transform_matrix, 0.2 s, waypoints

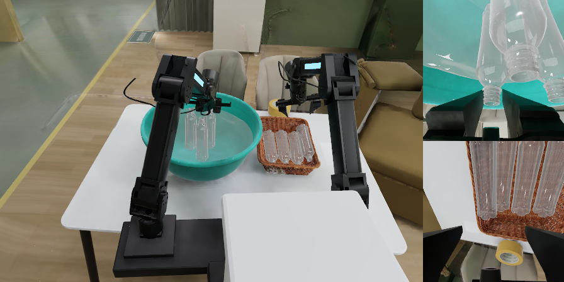R 521 -282 199, 26 -27 -93, 15 96 -24, 85. L 558 76 202, 67 -12 -73, 19 98 0, 25. Camera -466 128 847, 78 -5 -62, -5 -100 1
right matrix: -0.954 0.153 0.259 0.521 0.080 0.959 -0.272 -0.282 -0.290 -0.238 -0.927 0.199; gripper: 0.085
left matrix: -0.719 0.185 0.670 0.558 0.137 0.983 -0.125 0.076 -0.681 0.002 -0.732 0.202; gripper: 0.025

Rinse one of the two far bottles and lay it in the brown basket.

right matrix: -0.948 0.180 0.262 0.511 0.122 0.967 -0.226 -0.265 -0.294 -0.182 -0.938 0.215; gripper: 0.086
left matrix: -0.719 0.193 0.667 0.559 0.138 0.981 -0.136 0.076 -0.681 -0.006 -0.732 0.201; gripper: 0.000
